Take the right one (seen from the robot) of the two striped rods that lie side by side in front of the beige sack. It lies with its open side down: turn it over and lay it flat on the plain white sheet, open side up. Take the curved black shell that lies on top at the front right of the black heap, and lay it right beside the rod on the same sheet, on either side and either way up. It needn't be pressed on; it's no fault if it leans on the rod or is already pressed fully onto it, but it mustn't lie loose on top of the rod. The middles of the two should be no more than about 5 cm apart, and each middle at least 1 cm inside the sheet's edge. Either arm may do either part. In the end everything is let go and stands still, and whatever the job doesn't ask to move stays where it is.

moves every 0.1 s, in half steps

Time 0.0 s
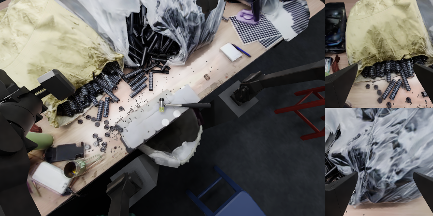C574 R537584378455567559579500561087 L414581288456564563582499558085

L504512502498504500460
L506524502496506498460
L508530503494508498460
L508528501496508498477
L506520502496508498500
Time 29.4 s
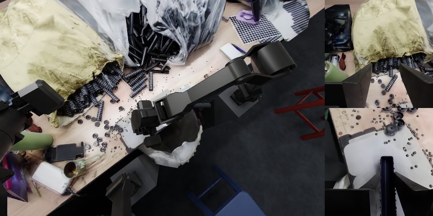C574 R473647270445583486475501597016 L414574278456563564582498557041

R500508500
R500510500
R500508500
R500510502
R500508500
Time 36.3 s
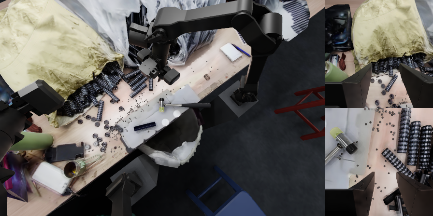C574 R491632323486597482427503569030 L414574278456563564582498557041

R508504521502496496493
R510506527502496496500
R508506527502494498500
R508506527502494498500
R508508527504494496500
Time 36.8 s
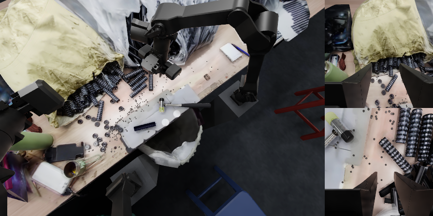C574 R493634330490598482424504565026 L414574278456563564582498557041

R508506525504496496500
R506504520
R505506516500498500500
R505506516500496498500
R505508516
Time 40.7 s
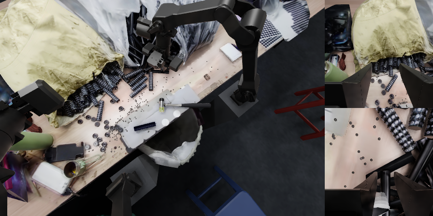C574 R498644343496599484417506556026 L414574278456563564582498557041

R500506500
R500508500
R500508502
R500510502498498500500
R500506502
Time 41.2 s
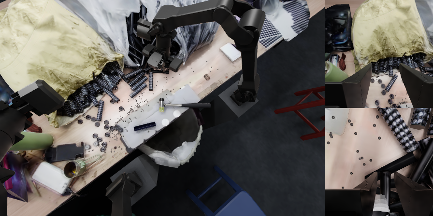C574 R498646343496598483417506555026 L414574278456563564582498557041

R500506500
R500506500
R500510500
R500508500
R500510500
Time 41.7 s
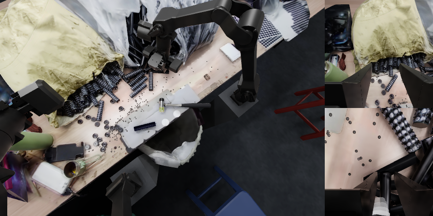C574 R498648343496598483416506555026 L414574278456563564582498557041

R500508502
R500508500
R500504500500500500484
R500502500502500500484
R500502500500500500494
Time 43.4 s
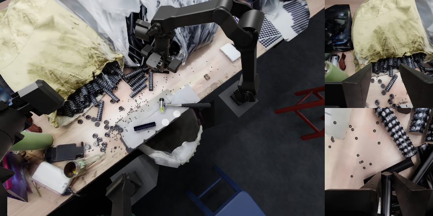C574 R496644340496598483416506554015 L414574278456563564582498557041

R472444456500504502500
R466440445500506502500
R472462452500510502500
R483484465498510500500
R488496477498510500500
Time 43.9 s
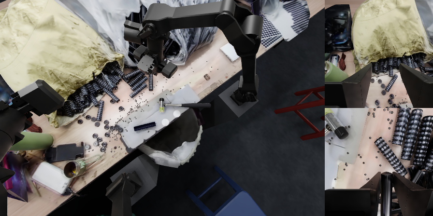C574 R490635330495599484420505560015 L414574278456563564582498557041

R488496475500508502500
R488496473500508502500
R486496471500510502500
R486494473498510502500
R491494483498506502500
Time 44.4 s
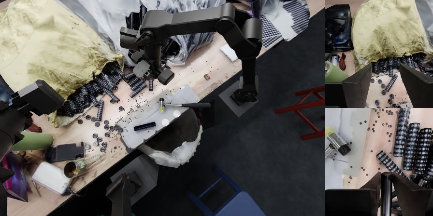C574 R487634324492598484425505566015 L414574278456563564582498557041

R491496483500508502500
R488498479500510502500
R488500473500510502500
R488500473498510502500
R488500473498510502500
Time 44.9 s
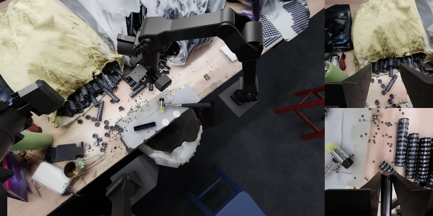C574 R484634318490598485430504571015 L414574278456563564582498557041

R488498473498512500500
R488500473498512500500
R493500483500508502500
R493500483500506502500
R490500479500508502500
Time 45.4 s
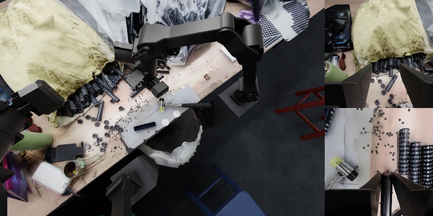C574 R482635312488598486436503577015 L414574278456563564582498557041

R488498475500510502500
R488500471498510502500
R486498473498510502500
R486500473498512502500
R488500473500512502500
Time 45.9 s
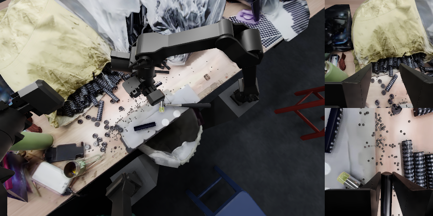C574 R478635306485598487443503582015 L414574278456563564582498557041

R493500483500506500500
R493500483500506500500
R488500479498510502500
R488500473498510502500
R486498471498510502500
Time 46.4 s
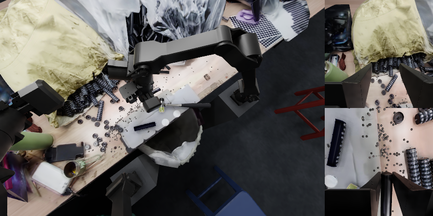C574 R476635300483598487449502586015 L414574278456563564582498557041

R488500473500510502500
R488500473500512502500
R488502473500512500500
R491498483498508500500
R491500485498506502500
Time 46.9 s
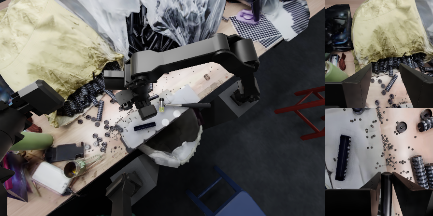C574 R473635294481598489457501590015 L414574278456563564582498557041

R490502479500508502500
R488506475500510502500
R488504471498510502500
R486504475498510502500
R488504473498510502500
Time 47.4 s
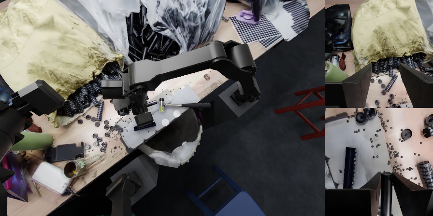C574 R470637288479597490464501593015 L414574278456563564582498557041

R488506473500510502500
R493504483500508500500
R493508489
R493512489500504502500
R495514486500504502500
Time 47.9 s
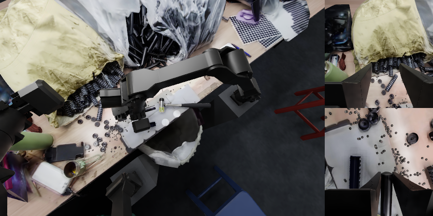C574 R469639284478597492469501595015 L414574278456563564582498557041

R495516486500504500500
R495514488498504500500
R495512490
R495508490500504502500
R497508492
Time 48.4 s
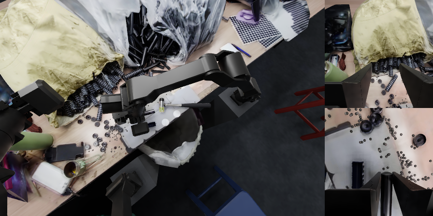C574 R468643281477597493472501596015 L414574278456563564582498557041

R497510492
R498506494
R498506496500502500500
R498504496
R498506496
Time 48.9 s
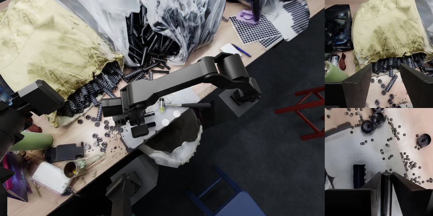C574 R467644280477597493473501596015 L414574278456563564582498557041

R498508496
R498508496
R500508494500502500500
R500508494
R498508494
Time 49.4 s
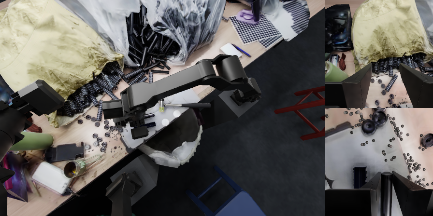C574 R467647279477597493474500597015 L414574278456563564582498557041

R498508496
R498506496500502500500
R500506498
hold
hold
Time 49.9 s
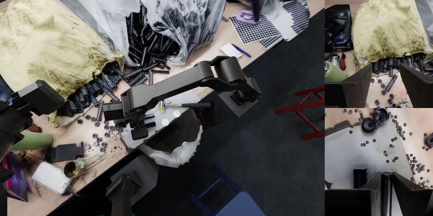C574 R467648278477597494475500597015 L414574278456563564582498557041

hold
hold
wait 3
R498498500500500500514
R500500498498500500511
R500502500500500500505
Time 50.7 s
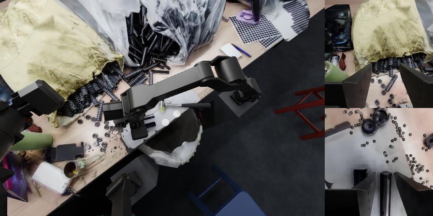C574 R467648278477597494475500597026 L414574278456563564582498557041

hold
hold
hold
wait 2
R502474500
R502450502
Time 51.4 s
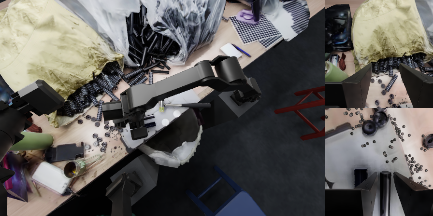C574 R467645279477597494475500597025 L414574278456563564582498557041

R513424511498500500540
R522410520498500500540
R543414539500500500540
R560424553500500502525
R567436561500500500512
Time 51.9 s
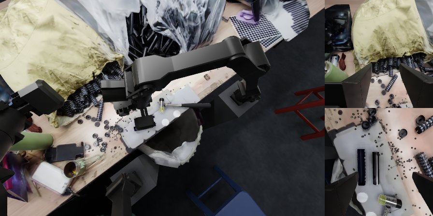C574 R476625287476597493476501597085 L414574278456563564582498557041

R565440557
R556448548
R547456540
R526478522
R509492507
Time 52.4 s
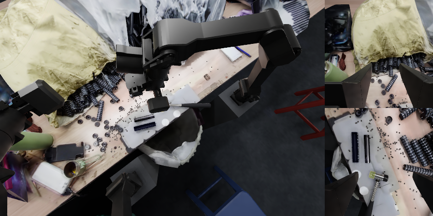C574 R486614297476597493476501597085 L414574278456563564582498557041

hold
hold
hold
hold
hold
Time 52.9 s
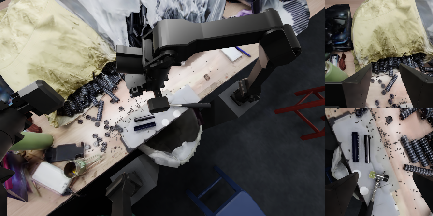C574 R486614297476597493475501597085 L414574278456563564582498557041

hold
hold
hold
hold
hold
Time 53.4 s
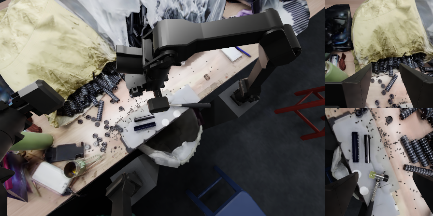C574 R486614297476597493475501597085 L414574278456563564582498557041

hold
hold
hold
hold
hold
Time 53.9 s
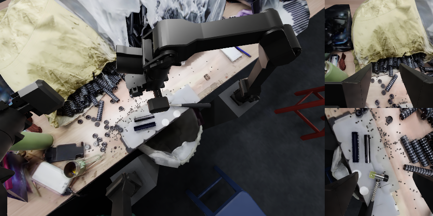C574 R486614297476597493475501597085 L414574278456563564582498557041

done
